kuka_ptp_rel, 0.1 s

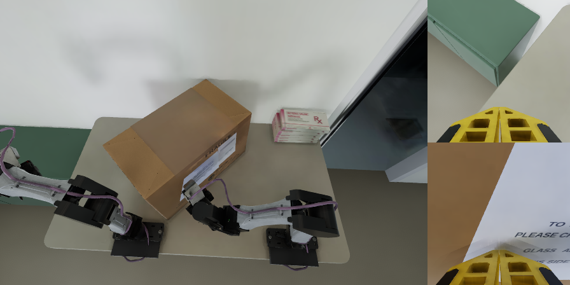R joints 86 95 46 23 41 11, 137 109 158, 70 63 -34, 69 -71 11, 0. L joints 80 85 83 -55 26 32, 136 655 261, 51 41 -75, 64 -77 1, 0. Camera -128 6 938, 53 2 -85, 4 -100 1

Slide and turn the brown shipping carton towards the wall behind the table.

R: PTP_REL {A1 -0.62, A2 1.70, A3 2.48, A4 0.30, A5 -0.46, A6 0.09}
